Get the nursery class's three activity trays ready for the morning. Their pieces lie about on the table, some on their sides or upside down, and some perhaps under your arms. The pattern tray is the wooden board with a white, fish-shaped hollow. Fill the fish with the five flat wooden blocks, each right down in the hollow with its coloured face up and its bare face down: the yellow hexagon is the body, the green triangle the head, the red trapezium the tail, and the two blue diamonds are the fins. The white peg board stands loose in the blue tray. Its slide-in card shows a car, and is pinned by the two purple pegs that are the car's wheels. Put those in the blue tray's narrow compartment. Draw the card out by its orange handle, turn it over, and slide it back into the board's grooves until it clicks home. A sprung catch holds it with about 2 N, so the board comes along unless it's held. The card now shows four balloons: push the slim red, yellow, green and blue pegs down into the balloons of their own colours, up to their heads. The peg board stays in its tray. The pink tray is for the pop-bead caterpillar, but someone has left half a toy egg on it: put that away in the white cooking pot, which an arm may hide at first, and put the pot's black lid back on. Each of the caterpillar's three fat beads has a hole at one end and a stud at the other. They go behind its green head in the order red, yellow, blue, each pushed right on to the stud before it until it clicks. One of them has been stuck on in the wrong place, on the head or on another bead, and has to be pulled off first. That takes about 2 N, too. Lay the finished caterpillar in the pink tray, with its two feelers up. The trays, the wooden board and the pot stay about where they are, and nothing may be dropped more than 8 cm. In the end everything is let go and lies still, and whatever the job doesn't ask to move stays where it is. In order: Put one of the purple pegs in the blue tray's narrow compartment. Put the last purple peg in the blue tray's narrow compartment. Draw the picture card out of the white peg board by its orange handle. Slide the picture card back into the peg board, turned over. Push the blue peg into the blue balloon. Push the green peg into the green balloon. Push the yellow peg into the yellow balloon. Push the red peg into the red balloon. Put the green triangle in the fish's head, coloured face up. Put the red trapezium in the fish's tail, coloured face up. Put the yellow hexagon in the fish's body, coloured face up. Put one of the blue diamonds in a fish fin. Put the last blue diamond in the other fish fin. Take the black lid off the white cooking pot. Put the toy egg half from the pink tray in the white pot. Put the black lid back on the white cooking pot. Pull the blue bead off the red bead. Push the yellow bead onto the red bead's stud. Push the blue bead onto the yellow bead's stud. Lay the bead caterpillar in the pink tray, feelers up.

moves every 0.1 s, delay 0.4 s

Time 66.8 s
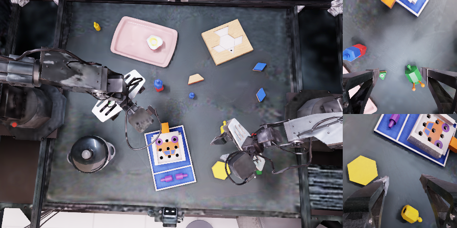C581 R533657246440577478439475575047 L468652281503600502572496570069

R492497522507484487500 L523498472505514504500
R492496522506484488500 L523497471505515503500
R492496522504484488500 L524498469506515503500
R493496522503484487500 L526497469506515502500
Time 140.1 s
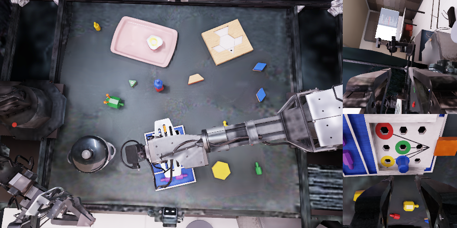C581 R506660250515599505478499598035 L455624204585504448514402514029

R526496491503486499500
R530499491504483498500
R535500488505480497500
R537501486505479497500
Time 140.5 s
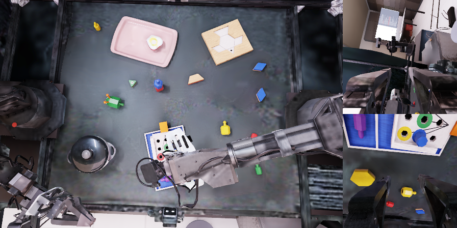C581 R516655245514598512459495591040 L455624204585504448514402514029

R536502486505478497500
R535503488505478497500
R533503489505479497500
R533503490505479497500
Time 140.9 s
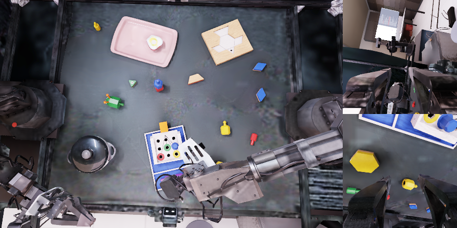C581 R527655242515597519441493581040 L455624204585504448514402514029

R532503490504478497500
R531503490504478498500
R530504491504478498500
R530503490505478498500
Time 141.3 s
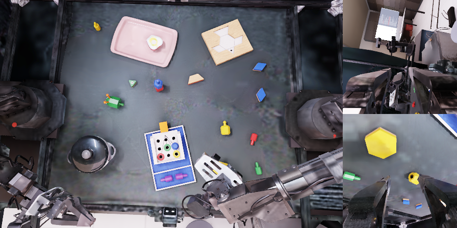C581 R538656238512595528422491562040 L455624204585504448514402514029

R529504491505478497500
R529505492505478497500
R528506492505478497500
R528507492506478497500
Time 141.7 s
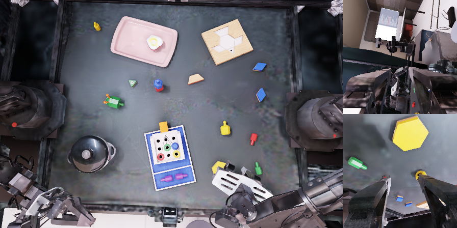C581 R549657235507593535409492540040 L455624204585504448514402514029

R527509492506480497500
R524509494505483497500
R520508495505486497500
R512505498504491498500
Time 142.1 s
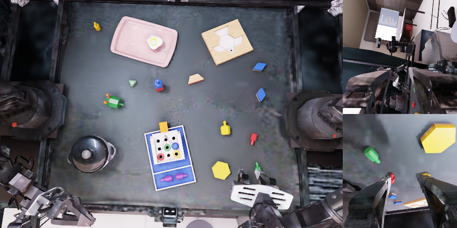C581 R558659231500591541401493514040 L455624204585504448514402514029

R510506499503493498500
R509506500504493498500
R509506498504493498500
R510506498504493498500
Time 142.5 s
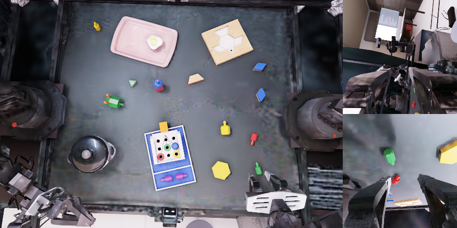C581 R566661229494589545400496494040 L455624204585504448514402514029

R510508499504493498500
R509508500504493498500
R509507500504494498500
R507506500503496498500
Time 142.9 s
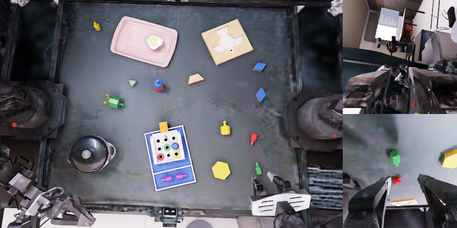C581 R568662228492588546401497487040 L455624204585504448514402514029

R505505501503497499500
R503504501503498499500
R503504502503499499500
R502504502
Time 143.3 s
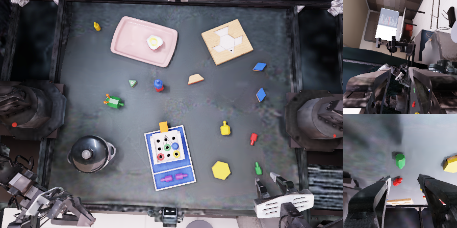C581 R570663227490588547402499481040 L455624204585504448514402514029

R502504502
R502503501
R502502501
hold
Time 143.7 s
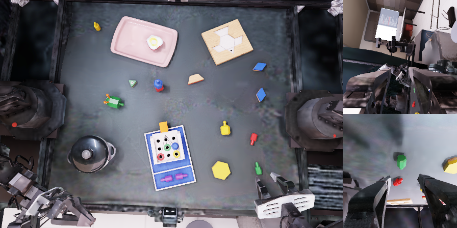C581 R571663227489587548402499480040 L455624204585504448514402514029

hold
hold
hold
hold
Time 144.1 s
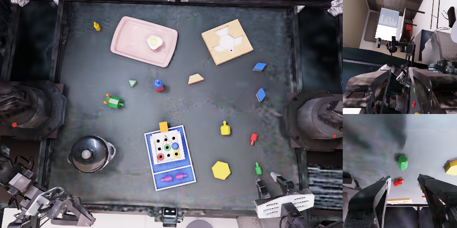C581 R571664227490587549402500479040 L455624204585504448514402514029

R499514504
R498528508
R498527508
R498519506
R498510504
R498504503
R498501502
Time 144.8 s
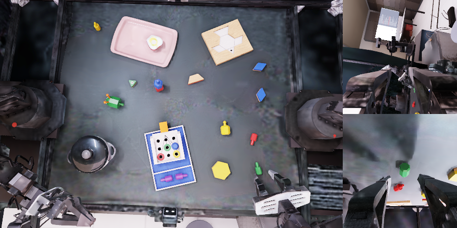C581 R571670228489586549403501478040 L455624204585504448514402514029

R498500502
R498501502
R499501502
R499500502499502500492
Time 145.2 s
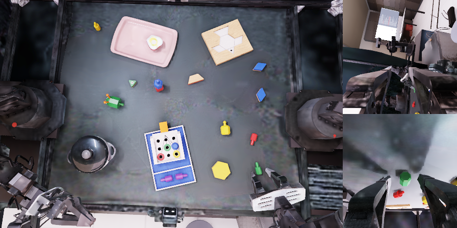C581 R571673229489586549403501477040 L455624204585504448514402514029

R500500501500502500492
R500500500500501500484
R501500500500500500484
R500499499499500500484
R500500499499500500487
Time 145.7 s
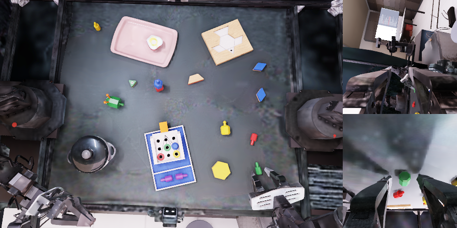C581 R571673230490586549402501479036 L455624204585504448514402514029

R500500500500500500489
R501500500500500500489
R500499499500500500493
R500499499500500500493
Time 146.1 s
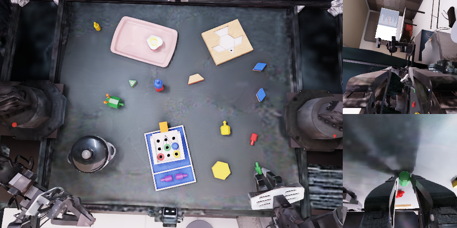C581 R571673230490586549402500479017 L455624204585504448514402514029

R497484499497502501493
R495469499493503502490
R490465500488507505490
R486470501484509507490
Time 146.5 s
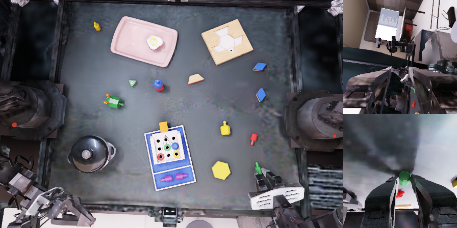C581 R571673230490586549402500479016 L455624204585504448514402514029

R484477503482511508490
R484480504482511509490
R483483503482512509490
R482485503483512509490
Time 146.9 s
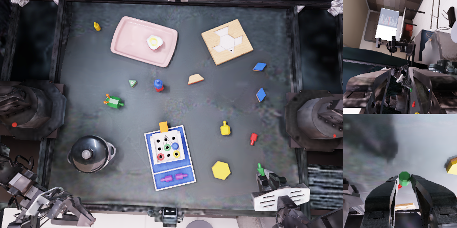C581 R569665230489590541401495485016 L455624204585504448514402514029

R480487504483513509490
R479488503483514509490
R477490504484515509490
R477492504484514509490
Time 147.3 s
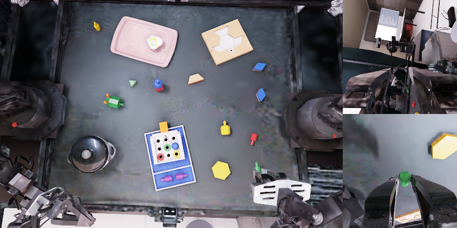C581 R563658231484596523401483501016 L455624204585504448514402514029

R475493504484514509490
R475494504484515509490
R473494504484515509490
R472494505485515509490
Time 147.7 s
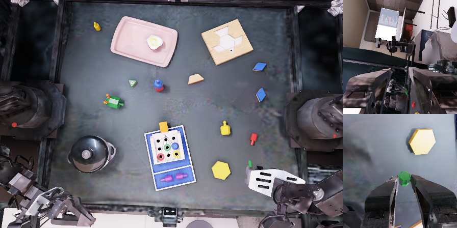C581 R556654233475597507406474521016 L455624204585504448514402514029

R471494505485515509490
R471493505485515510490
R470493505484515510490
R469493505485515511490
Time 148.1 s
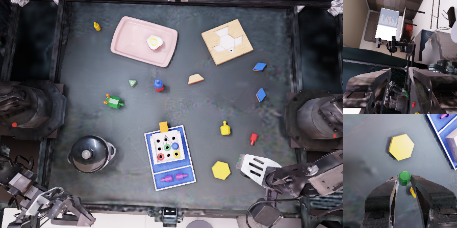C581 R548651234465594494414471543016 L455624204585504448514402514029

R467493506484515511490
R466493506485514511490
R465493507485514510490
R465494507485514510490
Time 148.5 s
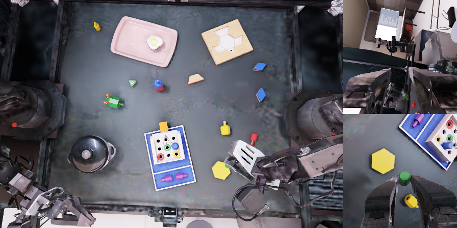C581 R538649237452587485428471562016 L455624204585504448514402514029

R463493507484514511490
R462492507485514512490
R461492508484514512490
R460493508485513512490
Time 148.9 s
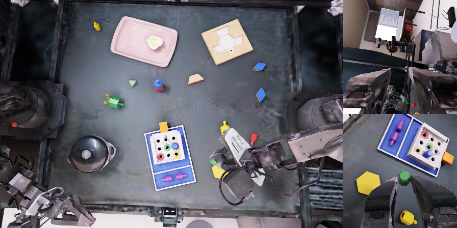C581 R527646239439576480443475579016 L455624204585504448514402514029

R457496509486512512490
R454499510486513512490
R463497507489510510490
R467506506493507506490
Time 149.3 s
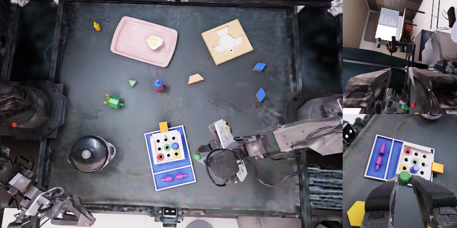C581 R515644242426564479461484591016 L455624204585504448514402514029

R469514505494506504490
R471517505495506503490
R474514504496505503490
R481507502497503502490
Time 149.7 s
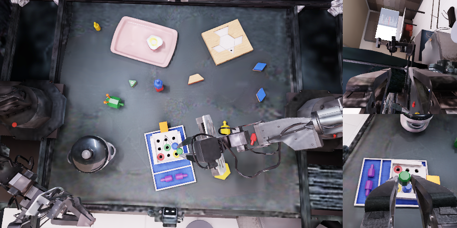C581 R503646246417553481474494596016 L455624204585504448514402514029

R488503501498502503490
R493503501
R495504500
R498508501
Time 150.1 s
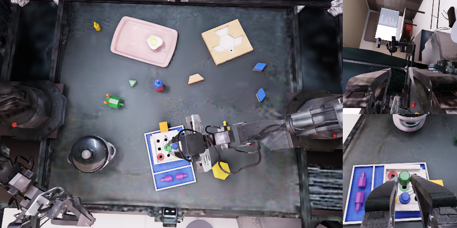C581 R496653247416551483480499598016 L455624204585504448514402514029

R499506501
R499506501
R500507500
R500506500
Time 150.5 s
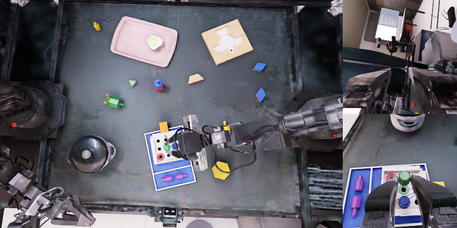C581 R495655248415550484481500598016 L455624204585504448514402514029

R500506501
R500507500
R500507501
R500505501
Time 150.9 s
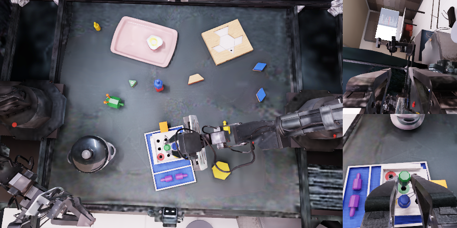C581 R495657248415550484481500598016 L455624204585504448514402514029

R499502500
hold
hold
hold
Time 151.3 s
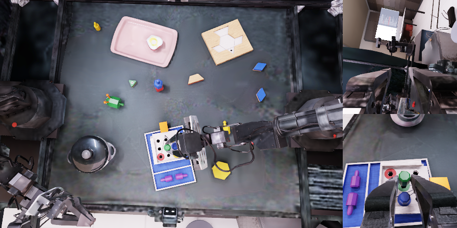C581 R495660248415550484481500598016 L455624204585504448514402514029

hold
hold
hold
hold
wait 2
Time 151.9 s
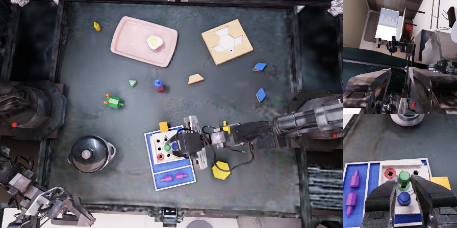C581 R495660248415549484482500598016 L455624204585504448514402514029

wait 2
R501502499
R501504498
R502507498500499499490
R502509498
R502508499
R502507499
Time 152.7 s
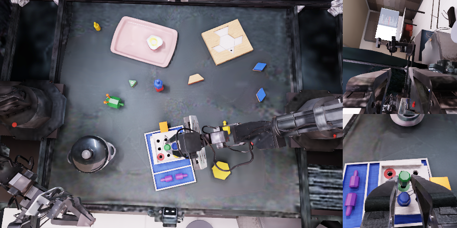C581 R495660248414549484482500598016 L455624204585504448514402514029

R502507499
R500507499
R501508499
R500507499
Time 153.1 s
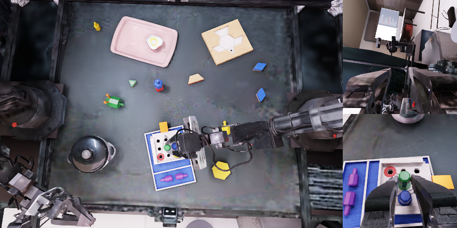C581 R495663248415549484481500598016 L455624204585504448514402514029

R500505499
R500503499
hold
hold
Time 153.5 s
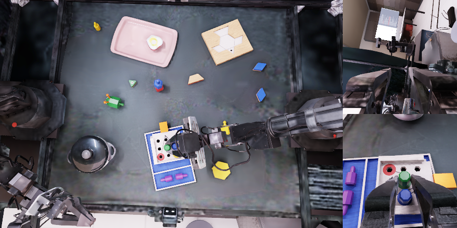C581 R495665248415550484481500598016 L455624204585504448514402514029

hold
hold
R500499499500500501514 L510498512500498502512
R500499499500500501509 L519496524499496503512
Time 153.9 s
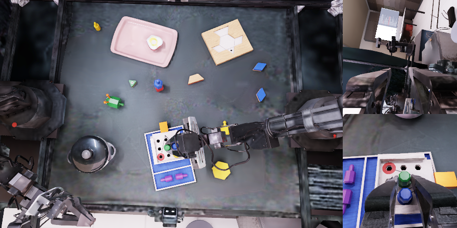C581 R495666248415550483481500598016 L455624204585504448514402514029

R500499499500500501506 L526494534498493504507
L519497527499495503500
R505491501 L515499527500496504500
R510483502 L515500531500495505500
R513474502 L519500538500494505500
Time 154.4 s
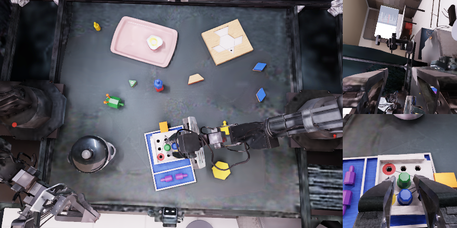C581 R495666248414549484481500598025 L459623208587506450515402515040

R510479501 L513501528500495504500
R506488500 L506505530501496505500
R503496499 L499508533502497506500
R501497500 L499510543502496508500
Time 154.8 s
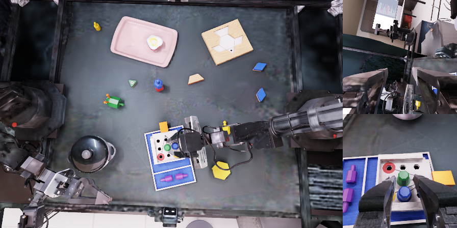C581 R497663248415550484482501598025 L466621218589509456518403517040

R501496498 L499510532502497506500
R501497499 L496510530503496506500
R501498499 L494513533503496507500
R501499498 L492514540504495508500
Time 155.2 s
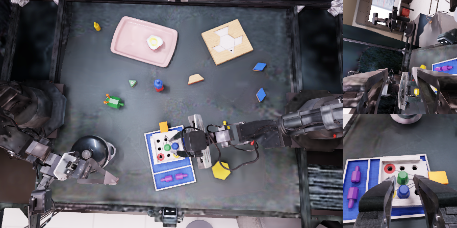C581 R498660249415549484482501598025 L469622230591514460523404517040

L495513532503495506500
L494513531503494506500
L493514533504493507500
L492515541504491509500
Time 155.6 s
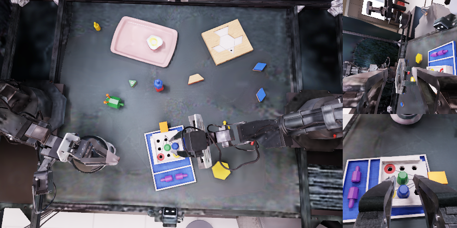C581 R498659249414549484482500598025 L468624241591521465528405515040

L494513531504494507500
L494514531504493508500
L493514534505491509500
L492516540505489510500
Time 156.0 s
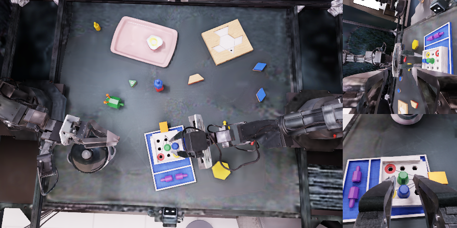C581 R498659248414549484482500598025 L467627253592528473533406513040

L494514529502492508500
L495513529502492509500
L493514534504491511500
L494513537504489511500
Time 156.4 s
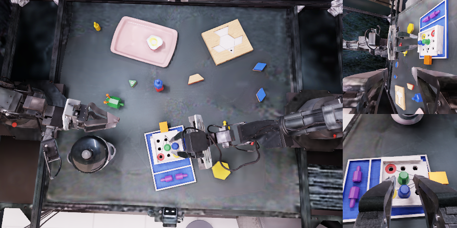C581 R498659248414549484482500598025 L465630265592537484539408511040

L495509538505489511500
L495510538505488512500
L496508532504490511500
L496509533505490513500
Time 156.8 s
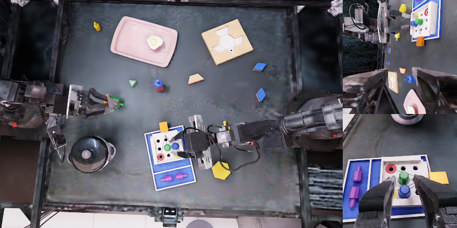C581 R499659248414549484482500598025 L463634276588547495547413512040

L496509537505490515500
L497508531504491512500
L497508532503491513500
L496510534503490516500
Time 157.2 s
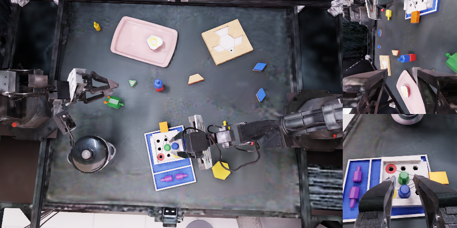C581 R499659248414549484482500598025 L461637289581558509556418514040

L497507529502492512500
L496507530502491513500
L495508534503490516500
L497506527502493512500
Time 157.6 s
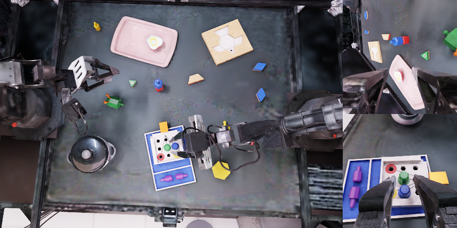C581 R499659248414549484482500598025 L459640300570569521567427517040

L496507529502492513500
L496508534502491516500
L497506527502493513500
L495506529502492513500
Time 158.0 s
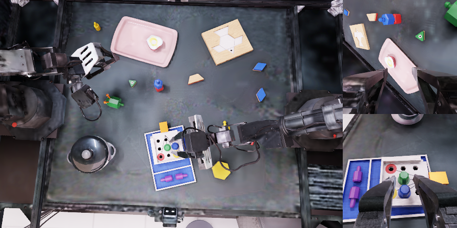C581 R499659248414549484482500598025 L458643311554578530576439522040

L495508534502491516500
L495506526502493512500
L493507528502492513500
L490509532502491515500
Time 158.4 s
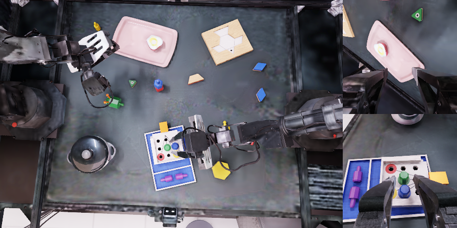C581 R499659248414549484482500598025 L456646321538585537583451527040

L491508526501493512500
L486509526501492512500
L482511527501491513500
L482511524501491512500
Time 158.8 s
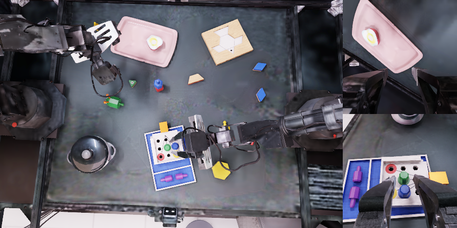C581 R499659248414549484482500598025 L454648330520588542587464534040

L479512523500491512500
L476513523499490511500
L475513523499490511500
L483508516500493507500
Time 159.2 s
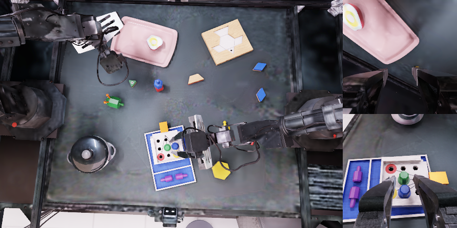C581 R499659248414549484482500598025 L449652340502589545588477542040

L486507512500495506500
L487507511499495506500
L487506511499495506500
L488505511500495505500
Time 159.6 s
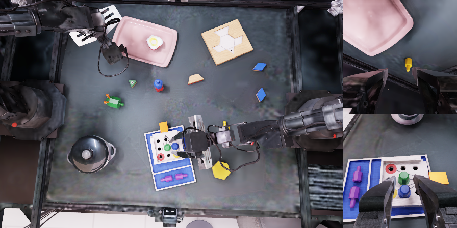C581 R499659248414549484482500598025 L441657347486589543585488552040

L491503509500496504500
L492503507500497504500
L494502506500498503500
L495502505
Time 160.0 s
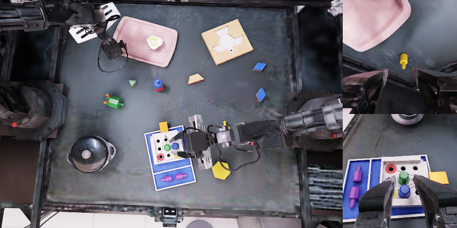C581 R499659248414549484482500598025 L437659351478588542582494557040

L495502504499498502500
L494502505500498502500
L495501505500498502500
L496501503
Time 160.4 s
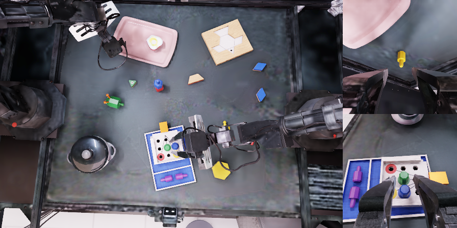C581 R499659248414549484482500598025 L435661353473587541581497559040

L498500502
L499498502
L499499502
L499499502
